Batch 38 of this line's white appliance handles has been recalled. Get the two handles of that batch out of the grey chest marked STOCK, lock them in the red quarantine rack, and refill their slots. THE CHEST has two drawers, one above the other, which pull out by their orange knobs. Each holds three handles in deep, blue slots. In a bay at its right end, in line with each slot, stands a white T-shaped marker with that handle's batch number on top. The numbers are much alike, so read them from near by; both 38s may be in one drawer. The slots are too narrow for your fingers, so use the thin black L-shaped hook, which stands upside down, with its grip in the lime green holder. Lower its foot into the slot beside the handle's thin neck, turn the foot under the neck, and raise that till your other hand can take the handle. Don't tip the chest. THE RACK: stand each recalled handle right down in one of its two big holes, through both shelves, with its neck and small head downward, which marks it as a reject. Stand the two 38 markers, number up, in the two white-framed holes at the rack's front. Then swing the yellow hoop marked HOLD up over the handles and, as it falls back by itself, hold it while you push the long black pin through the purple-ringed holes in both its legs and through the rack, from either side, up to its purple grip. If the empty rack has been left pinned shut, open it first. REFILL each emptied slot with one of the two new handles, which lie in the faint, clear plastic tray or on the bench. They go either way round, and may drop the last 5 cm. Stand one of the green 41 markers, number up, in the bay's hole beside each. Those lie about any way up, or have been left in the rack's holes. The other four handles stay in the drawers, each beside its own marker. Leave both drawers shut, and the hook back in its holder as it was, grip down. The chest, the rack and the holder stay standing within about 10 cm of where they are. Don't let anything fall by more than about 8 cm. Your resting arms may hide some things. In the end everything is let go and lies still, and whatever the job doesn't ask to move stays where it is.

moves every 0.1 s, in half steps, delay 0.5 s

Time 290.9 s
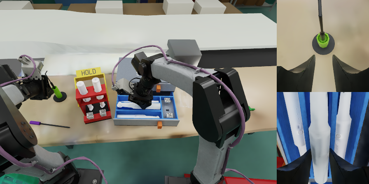C551 R510641343469595500502500600043 L402632357503556583600501496031

R499456512508502503500
R498416522513502507500
R524418520516516505500
R551442514516528501500
R554478501508526495500
R572502502503536492500
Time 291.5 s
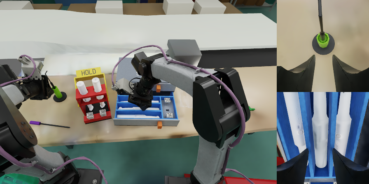C551 R510641342469595500502501600043 L402632357503556583600501496031

R581512507505542490500
R597506510509550489500
R605498511513554489500
R607498511513554489500
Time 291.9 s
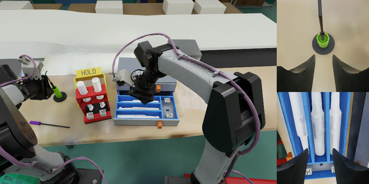C551 R513627343466593510508493599043 L402632357503556583600501496031

R607502509513556491500
R605508509515554491500
R605510507515554493500
R605514505518554495500
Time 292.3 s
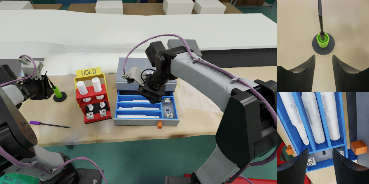C551 R524627343470593521528487595043 L402632357503556583600501496031

R605518503518554495500
R602522501518554497500
R602524501516552497500
R604526499516552497500
